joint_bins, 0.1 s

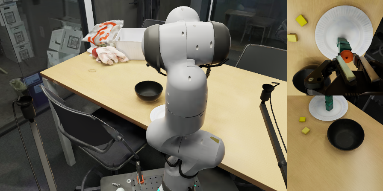R joints -34 -13 23 -145 16 135 -81, 446 -67 130, 5 12 -99, -84 54 2, 36. Camera -515 197 842, 81 -11 -57, -13 -99 -1

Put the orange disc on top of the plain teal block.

128 129 128 127 128 129 128 0
